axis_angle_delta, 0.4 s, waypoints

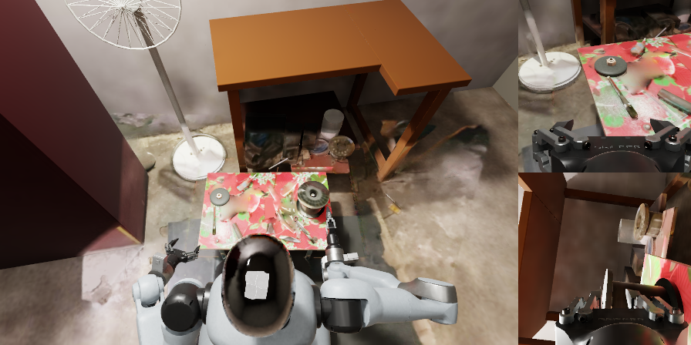R 456 -289 110, 100 3 -2, -2 -13 -99, 32. L 296 325 121, 78 -22 -59, -27 -96 1, 102. Camera -118 -14 1293, 55 3 -83, 2 -100 -2

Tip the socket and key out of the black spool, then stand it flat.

right position: 0.9 -0.5 0.2; rotation: 0.81 -0.17 -0.56 9.5; gripper: 3.3
